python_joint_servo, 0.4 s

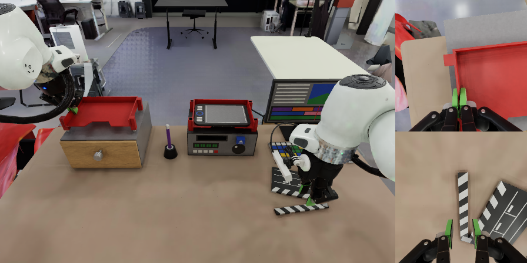R joints -86 66 109 -148 -61 101 -32, 373 -291 65, 0 0 -100, 99 13 0, 34. L joints -3 2 4 -119 -1 141 2, 643 417 176, 34 0 -94, -1 -100 0, 4. Camera -9 15 598, 78 -1 -62, -1 -100 0
right.servo_j([-1.503, 1.154, 1.901, -2.586, -1.069, 1.759, -0.564])
right.gripper.move(0.034)
left.servo_j([-0.058, 0.031, 0.076, -2.073, -0.015, 2.467, 0.043])
left.gripper.move(0.004)

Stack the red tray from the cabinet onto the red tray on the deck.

left.servo_j([-0.103, 0.012, 0.040, -1.976, 0.030, 2.350, -0.064])
left.gripper.move(0.000)
